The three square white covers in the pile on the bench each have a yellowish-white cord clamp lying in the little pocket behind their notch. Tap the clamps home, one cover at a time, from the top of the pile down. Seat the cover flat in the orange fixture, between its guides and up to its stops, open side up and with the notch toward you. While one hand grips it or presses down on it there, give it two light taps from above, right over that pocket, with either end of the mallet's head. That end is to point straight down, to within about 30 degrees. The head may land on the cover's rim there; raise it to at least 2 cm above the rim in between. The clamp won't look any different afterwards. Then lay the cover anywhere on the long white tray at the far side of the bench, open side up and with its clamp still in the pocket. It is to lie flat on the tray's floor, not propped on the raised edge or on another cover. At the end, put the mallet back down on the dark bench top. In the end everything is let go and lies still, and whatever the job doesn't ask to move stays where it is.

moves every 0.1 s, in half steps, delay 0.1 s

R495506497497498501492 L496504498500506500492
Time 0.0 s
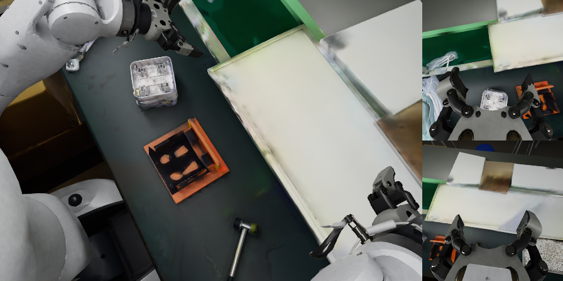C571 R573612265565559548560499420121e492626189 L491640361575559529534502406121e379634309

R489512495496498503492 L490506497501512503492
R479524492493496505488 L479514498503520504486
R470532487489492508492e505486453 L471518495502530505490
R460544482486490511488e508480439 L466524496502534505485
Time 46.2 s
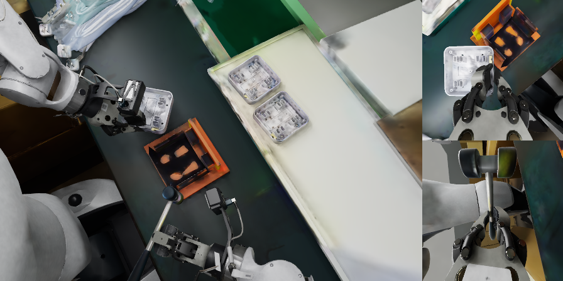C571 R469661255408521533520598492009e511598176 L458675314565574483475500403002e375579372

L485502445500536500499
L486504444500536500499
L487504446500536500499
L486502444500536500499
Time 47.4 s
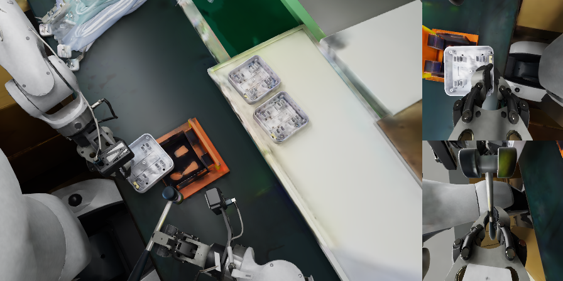C571 R469661255408521533520598492009e511598176 L451676286543574448423500436002e386583372

L496502482500512500499
L496500482500512500499
L496500485500508500499
L499500488500508500499
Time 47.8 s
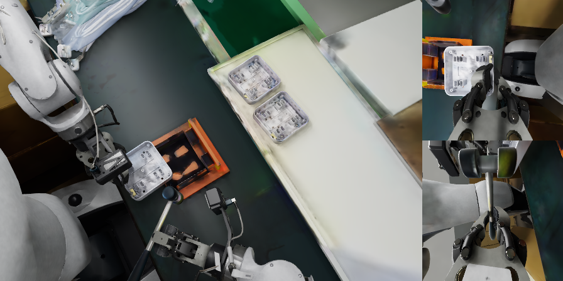C571 R469661255408521533520598492009e511598176 L450676283539574445418500442002e388584372

L497502487500508500499
L499502488501508498499
L496502489500508500499
L498500495
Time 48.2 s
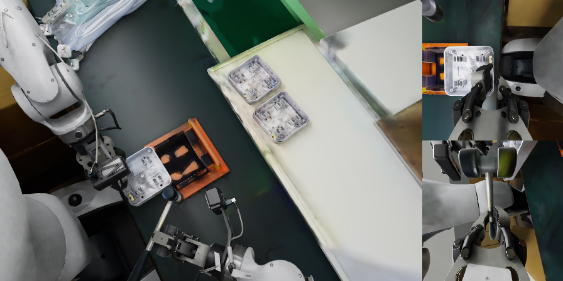C571 R469661255408521533520598492009e511598176 L449676281536574443415500448002e390585372

hold
hold
hold
R497502501 L501508498
R496504504 L499518497
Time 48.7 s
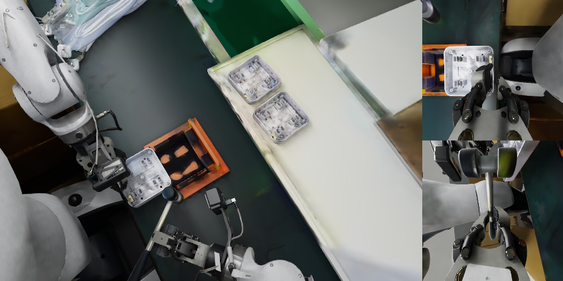C571 R469661255408521533520598492009e511598176 L449677281535574443415500448002e391585372

R491510509 L506530505
R489514513 L515536510
R484518519 L534532521500502500499
R480520521 L548522529
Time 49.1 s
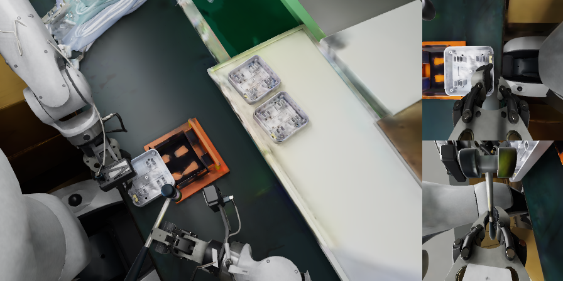C571 R468664258408521533520598492009e511599178 L452683282534574442414499449002e394587371

R477520524e504510533 L558514536
R479520525e504510533 L552508530
R483516521 L539504524
R486510520 L533500519e504506497
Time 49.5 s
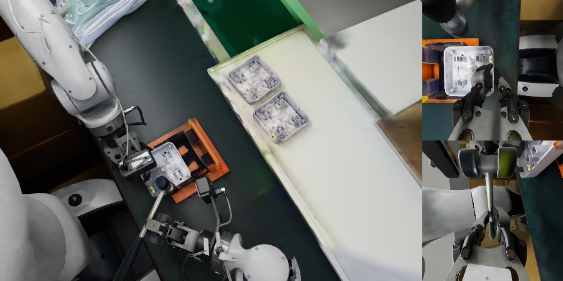C571 R464667263408521533520598492009e512601183 L461685288534574442414500449002e398588370

R487508516 L528500516e501506498
R488508514 L524500514
R490508511 L519500512
R491506509 L516500508
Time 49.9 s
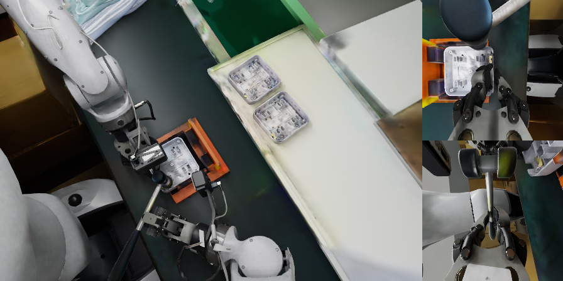C571 R462668266408521533520598492009e511603186 L465685291534574442414500449002e399588370

R494504508 L516500508
R494504508 L514500507
R495504506 L513498506
R496504503 L507502504
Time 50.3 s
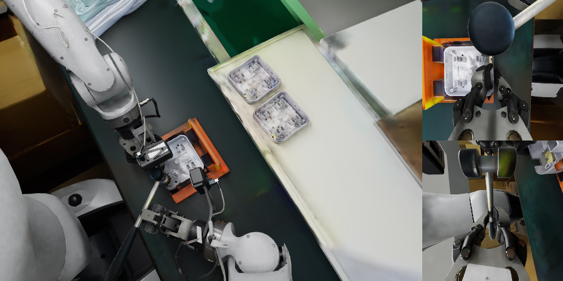C571 R461669267408521533520598492009e511603187 L468686292534574442414500449002e400588370

L504506502
L504506502
L504504502
L501504503
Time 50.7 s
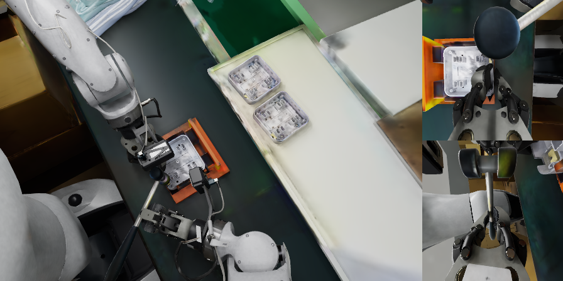C571 R461669267408521533520598492009e511604188 L468686292534574442414500449002e400589370

L501502503
L501502503
L501502503
L501504503
L501504503
R499530502 L501502503
R500560504 L501502503
R496554503 L501502503
R495526502 L501502503
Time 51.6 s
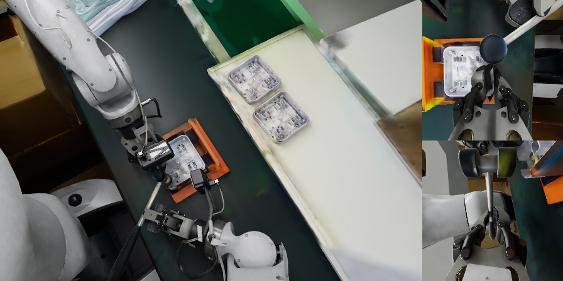C571 R461677267408521533520598493009e510607190 L468686292534574442414500449002e401589370

R499508502 L501502503
R502468501 L501502503
R504428500 L501502503
R505470498 L501502503
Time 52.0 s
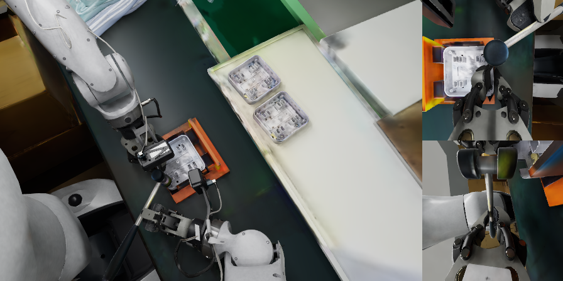C571 R460672268408521532519598492009e509608191 L468686292534574442414500449002e401589370

R506536501e483528512 L501502503
R499560497e476540521 L501502503
R495530502 L501502503
R498508504 L501502503
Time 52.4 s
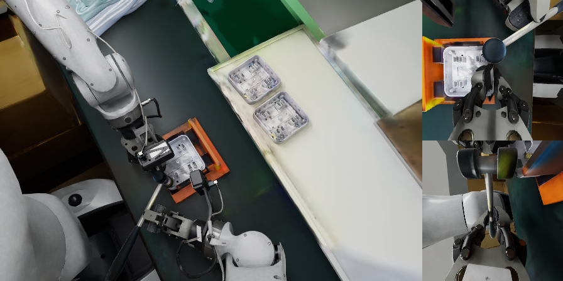C571 R460678268408521532520598493009e508609190 L468686292534574442414500449002e401589370

R502480501 L501502503
R503458499 L501502503
R520442474 L501502503
R537438449 L501502503
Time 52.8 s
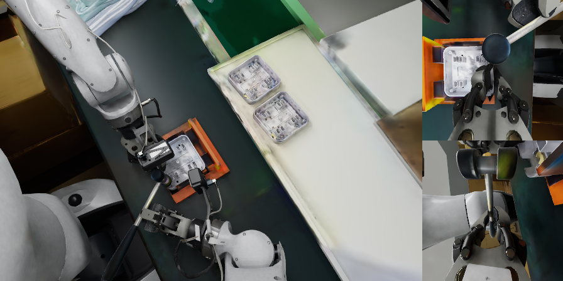C571 R460671266408521532519598493009e509606186 L468686292534574442414500449002e401589370

R544444439 L501502503
R540448446 L501502503
R524468470 L501502503
R512488490 L501502503
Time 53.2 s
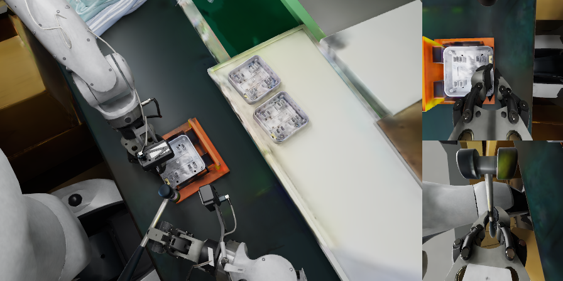C571 R467662256408521533520598492009e511599177 L468686292534574442414500449002e401589370

L501502503
L501502503
L501504503
L501502503
L501502503
L501502503
L501502503
R505502498497498496491 L501492503
R511504496497498492491 L501482503
R524510492494498481491 L502458501
